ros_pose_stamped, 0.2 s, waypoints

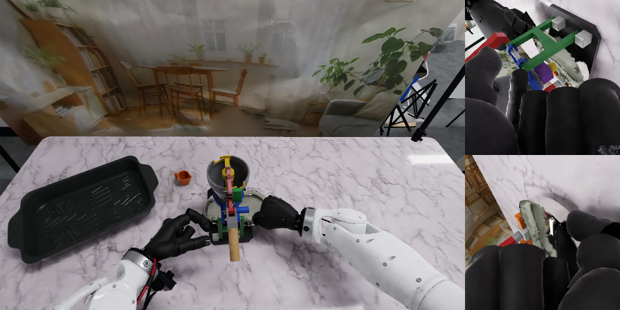R 476 -110 22, 33 18 -93, -39 -86 -31, 2, tips -8 -141 181, 5 -150 183, -24 -135 99, -2 -129 88, 10 -129 84. L 368 47 135, 10 -99 -2, 93 10 -36, 20, tips -12 142 196, 0 163 186, -23 135 90, -9 132 79, 7 126 76. Camera 96 -11 705, 68 0 -73, 0 -100 1
right_pose: {position: {x: 0.4762, y: -0.1095, z: 0.0223}, orientation: {x: -0.955, y: 0.226, z: -0.144, w: 0.129}}
right_gripper: {position: 0.0015}
right_thumb: {thumb_x: -0.0076, thumb_y: -0.1409, thumb_z: 0.1806}
right_index: {index_x: 0.0050, index_y: -0.1504, index_z: 0.1826}
right_middle: {middle_x: -0.0238, middle_y: -0.1348, middle_z: 0.0987}
right_ring: {ring_x: -0.0024, ring_y: -0.1291, ring_z: 0.0883}
right_little: {little_x: 0.0103, little_y: -0.1287, little_z: 0.0842}
left_pose: {position: {x: 0.3678, y: 0.0469, z: 0.1348}, orientation: {x: 0.373, y: 0.608, z: -0.556, w: 0.426}}
left_gripper: {position: 0.0201}
left_thumb: {thumb_x: -0.0117, thumb_y: 0.1419, thumb_z: 0.1957}
left_index: {index_x: 0.0001, index_y: 0.1634, index_z: 0.1858}
left_middle: {middle_x: -0.0226, middle_y: 0.1346, middle_z: 0.0897}
left_ring: {ring_x: -0.0095, ring_y: 0.1321, ring_z: 0.0792}
left_little: {little_x: 0.0068, little_y: 0.1259, little_z: 0.0758}

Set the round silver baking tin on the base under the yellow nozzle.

right_pose: {position: {x: 0.4743, y: -0.1021, z: 0.0226}, orientation: {x: -0.955, y: 0.225, z: -0.142, w: 0.129}}
right_gripper: {position: 0.0000}
right_thumb: {thumb_x: -0.0084, thumb_y: -0.1401, thumb_z: 0.1811}
right_index: {index_x: 0.0048, index_y: -0.1512, index_z: 0.1833}
right_ring: {ring_x: -0.0025, ring_y: -0.1292, ring_z: 0.0882}
left_pose: {position: {x: 0.3678, y: 0.0468, z: 0.1349}, orientation: {x: 0.373, y: 0.608, z: -0.556, w: 0.426}}
left_gripper: {position: 0.0235}
left_thumb: {thumb_x: -0.0116, thumb_y: 0.1420, thumb_z: 0.1957}
left_index: {index_x: 0.0002, index_y: 0.1632, index_z: 0.1857}
